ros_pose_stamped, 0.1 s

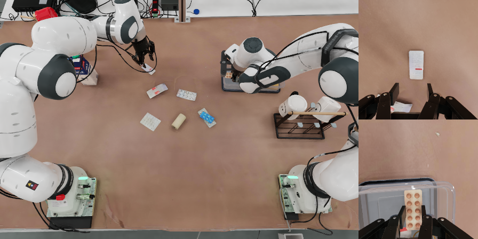R 560 -263 27, 25 -1 -97, 97 -5 25, 32. L 607 198 83, -12 -14 -98, 77 -64 0, 55. Camera -85 18 1038, 36 1 -93, 0 -100 -2
right_pose: {position: {x: 0.5605, y: -0.2628, z: 0.0267}, orientation: {x: 0.720, y: 0.682, z: 0.088, w: 0.092}}
right_gripper: {position: 0.0316}
left_pose: {position: {x: 0.6067, y: 0.1980, z: 0.0832}, orientation: {x: 0.902, y: 0.421, z: -0.083, w: 0.037}}
left_gripper: {position: 0.0554}

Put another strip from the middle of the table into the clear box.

right_pose: {position: {x: 0.5599, y: -0.2632, z: 0.0277}, orientation: {x: 0.720, y: 0.682, z: 0.088, w: 0.092}}
right_gripper: {position: 0.0002}
left_pose: {position: {x: 0.6137, y: 0.2038, z: 0.0803}, orientation: {x: 0.901, y: 0.420, z: -0.096, w: 0.041}}
left_gripper: {position: 0.0551}
